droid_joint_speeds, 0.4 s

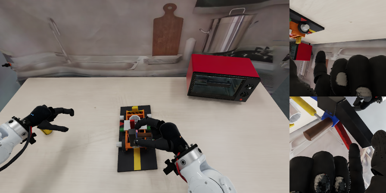R joints -118 -88 80 -124 -46 -19 12, 335 15 272, -5 100 1, -100 -5 -2, 28, tips -7 -135 193, 0 -175 189, -4 -127 90, 6 -125 86, 10 -127 69. L joints 24 -16 20 -82 13 -18 40, 460 321 156, 4 -66 -75, 99 -8 12, 48, tips -39 128 192, -31 184 187, -11 134 94, -1 132 79, 10 126 67. Camera 93 -15 699, 68 1 -73, 0 -100 -2

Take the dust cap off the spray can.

[0.00, 0.00, 0.00, 0.00, 0.00, 0.00, 0.00, 0.65, 0.000, 0.000, 0.000, 0.000, 0.000, 0.000, 0.000, 0.000, 0.000, 0.000, 0.000, 0.000, 0.000, 0.000, 0.000, 0.07, 0.11, -0.01, -0.02, -0.30, 0.15, -0.02, 0.45, 0.000, 0.000, 0.000, -0.002, 0.002, 0.001, 0.000, 0.000, 0.000, 0.000, 0.000, 0.000, 0.000, 0.000, 0.000]
